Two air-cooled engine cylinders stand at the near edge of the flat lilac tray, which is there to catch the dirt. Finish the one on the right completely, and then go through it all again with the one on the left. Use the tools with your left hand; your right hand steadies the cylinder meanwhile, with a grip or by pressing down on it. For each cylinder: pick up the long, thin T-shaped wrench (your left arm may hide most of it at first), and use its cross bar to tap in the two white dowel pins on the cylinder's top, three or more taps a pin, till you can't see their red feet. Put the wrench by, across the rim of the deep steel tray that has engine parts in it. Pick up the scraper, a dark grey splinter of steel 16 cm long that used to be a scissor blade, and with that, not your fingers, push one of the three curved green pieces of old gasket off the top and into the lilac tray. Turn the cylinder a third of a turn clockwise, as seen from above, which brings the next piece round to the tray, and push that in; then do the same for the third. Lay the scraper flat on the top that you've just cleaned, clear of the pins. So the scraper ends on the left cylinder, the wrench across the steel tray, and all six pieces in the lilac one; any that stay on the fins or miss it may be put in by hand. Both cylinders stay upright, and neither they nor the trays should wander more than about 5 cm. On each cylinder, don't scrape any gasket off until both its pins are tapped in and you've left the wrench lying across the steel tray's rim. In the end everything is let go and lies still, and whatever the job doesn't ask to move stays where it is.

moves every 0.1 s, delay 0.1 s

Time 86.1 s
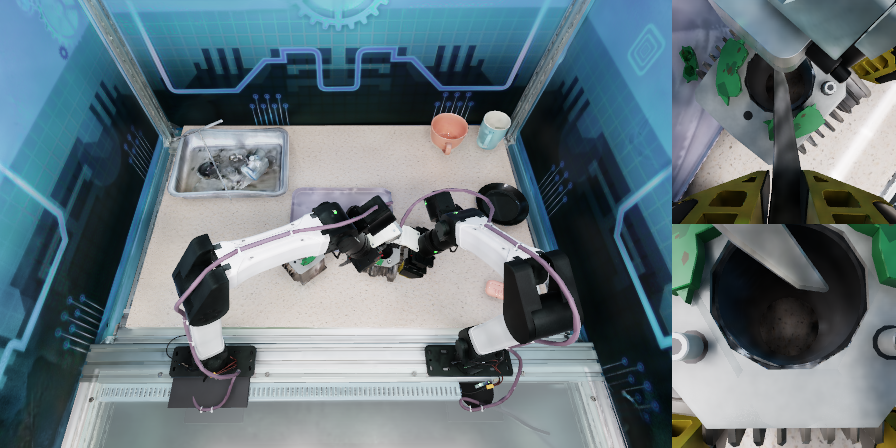C560 R540730355450586505515503599065 L512709347530592525554505416017

L494510510497501505490
L495511508497502505490
L497511505497502505490
L498510503497502505490
L498510502497502505490
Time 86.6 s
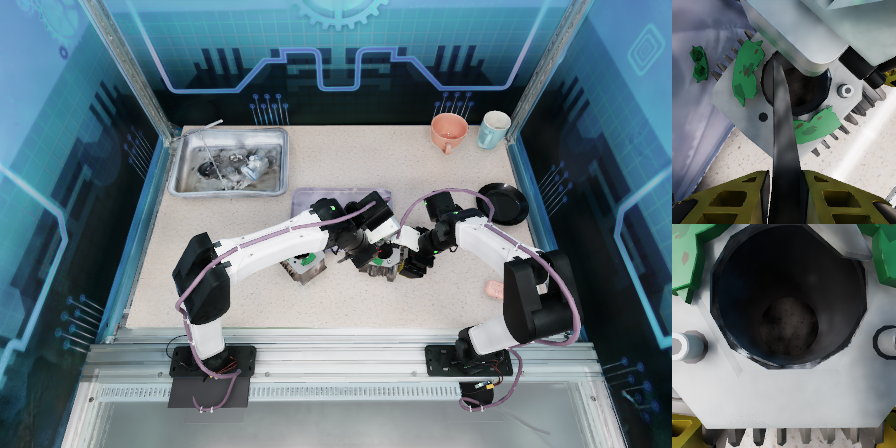C560 R540730355450586505515503599065 L511709349530592525555505417017

L498510502497502505490
L498510502497502505490
L497509502497501504490
L497506501497501503490
L498502500
